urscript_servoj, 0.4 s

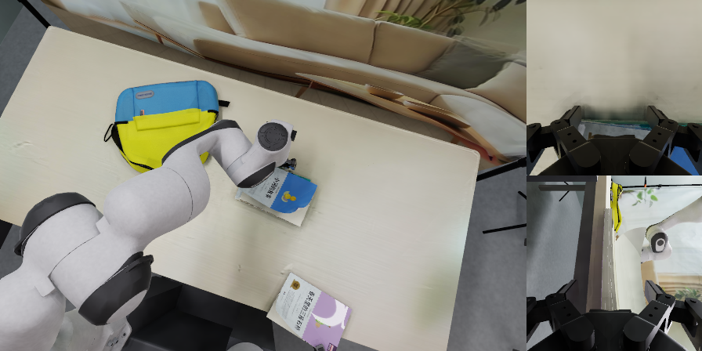R joints -93 48 -8 -137 46 89 38, 128 -398 12, 82 57 1, 0 -1 100, 85. L joints -30 45 0 -95 6 146 -78, 612 -128 14, 12 0 -99, -4 -100 0, 85. Camera 324 -178 1003, 23 7 -97, 28 -96 0
servoj([-1.6212, 0.8326, -0.1385, -2.3978, 0.8069, 1.5461, 0.6633]) # right
rq_move(0) # right
servoj([-0.5213, 0.7803, -0.0047, -1.6618, 0.1103, 2.5419, -1.3615]) # left
rq_move(0) # left

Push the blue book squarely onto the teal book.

servoj([-1.6832, 0.8263, -0.1440, -2.5150, 0.9391, 1.5986, 0.5676]) # right
rq_move(1) # right
